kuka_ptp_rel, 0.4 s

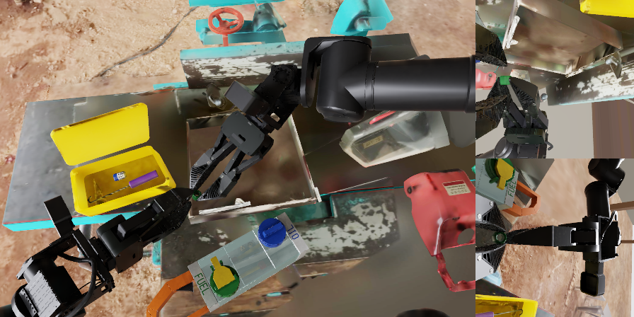R joints 93 -132 -74 -89 -59 -6 55, 433 -27 152, -20 84 -51, 97 23 -1, 16. L joints -17 21 -7 -91 138 67 43, 428 -7 156, 22 -94 -25, 6 -25 97, 40. Camera 173 34 757, 42 -23 -88, -48 -88 0

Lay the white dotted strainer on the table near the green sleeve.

R: PTP_REL {A1 -3.22, A2 11.16, A3 1.61, A4 -10.25, A5 2.25, A6 3.04, A7 -1.00}
R: GRIP(0.0)
L: PTP_REL {A1 -2.06, A2 5.81, A3 -1.13, A4 -3.84, A5 2.91, A6 -3.12, A7 4.60}
L: GRIP(41.2)
